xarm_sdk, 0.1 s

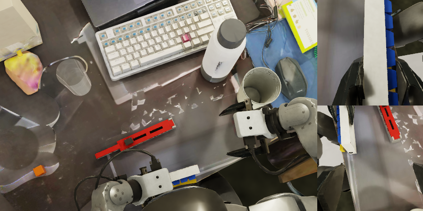R 170 -151 135, 10 72 -69, 99 -14 -1, 80. L 114 7 38, -2 -70 -72, -100 1 2, 29. Camera 108 26 984, 19 -6 -98, -30 -95 0
right.set_servo_cartesian([169.8, -151.0, 135.3, -179.3, -46.6, 81.4])
right.set_gripper_position(850)
left.set_servo_cartesian([114.4, 6.7, 38.3, 178.4, -44.3, -89.3])
left.set_gripper_position(310)

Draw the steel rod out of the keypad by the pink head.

right.set_servo_cartesian([169.6, -151.1, 135.1, -179.2, -46.6, 81.3])
left.set_servo_cartesian([110.4, 4.8, 39.6, 178.3, -44.8, -90.0])
left.set_gripper_position(228)
